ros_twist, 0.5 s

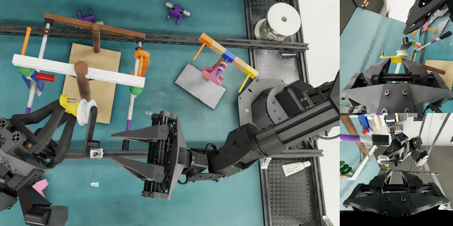R -118 -33 255, 14 95 29, -99 14 2, 28. L -58 51 261, 74 -66 11, -10 -27 -96, 35. Camera -171 -3 758, 22 -22 -95, -3 -97 22

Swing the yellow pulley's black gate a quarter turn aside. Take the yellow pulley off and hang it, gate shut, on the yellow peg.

right_twist: {linear: {x: 0.004, y: 0.031, z: 0.000}, angular: {x: 0.00, y: 0.00, z: 0.00}}
right_gripper: {position: 0.030}
left_twist: {linear: {x: 0.000, y: 0.000, z: 0.000}, angular: {x: 0.00, y: 0.00, z: 0.00}}
left_gripper: {position: 0.024}
